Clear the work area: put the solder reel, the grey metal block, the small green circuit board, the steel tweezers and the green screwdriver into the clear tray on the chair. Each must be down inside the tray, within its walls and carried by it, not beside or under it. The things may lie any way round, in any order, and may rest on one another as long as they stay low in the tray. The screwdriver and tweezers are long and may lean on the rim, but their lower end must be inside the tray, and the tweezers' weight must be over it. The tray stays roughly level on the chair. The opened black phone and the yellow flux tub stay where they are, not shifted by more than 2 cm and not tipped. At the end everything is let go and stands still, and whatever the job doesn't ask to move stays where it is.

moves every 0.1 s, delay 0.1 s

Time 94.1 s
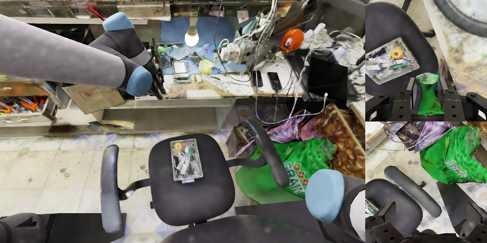C559 R626566325501600497580497440085 L485632359537592489532499595027

L542585444500500507490
L542596430500499507490
L538602418501499508490
L528582432501499506490
L524587421502499507490
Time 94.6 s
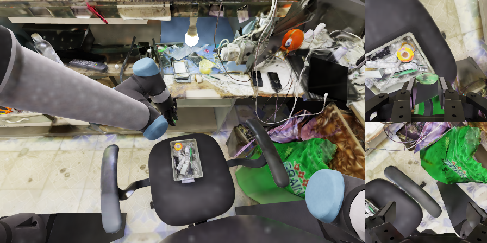C559 R626566325501600497580497440085 L498659340530595490531500595027

L517585417502499506490
L511583415503499506490
L505574421503499505490
L500558437502499504490
L498539458501499503490
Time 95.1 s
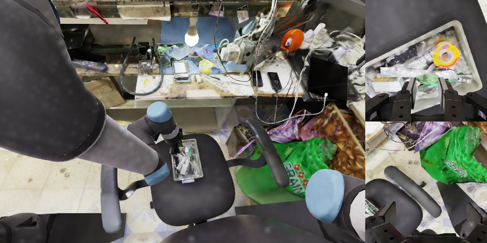C559 R626566325501600497580497440085 L504683316525597493530499595027

L497524475
L497514487
L497509493
L497507496
L497505498
